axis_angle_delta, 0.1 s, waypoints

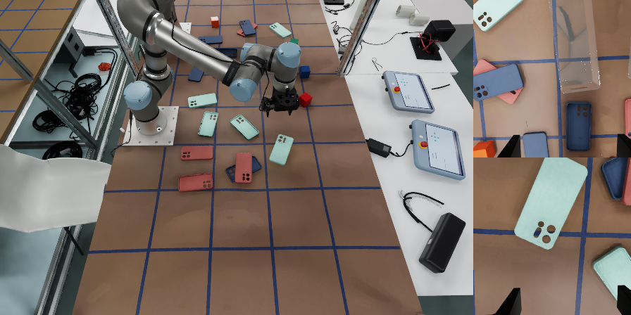R 601 -456 180, 1 1 -100, -100 -7 -1, 88. L 480 231 314, 0 3 -100, -3 -100 -3, 88. Camera 431 -1136 1006, -1 50 -87, 100 -1 -1

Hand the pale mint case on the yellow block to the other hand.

right position: 2.9 -6.5 -3.8; rotation: -0.02 0.04 -1.00 22.7
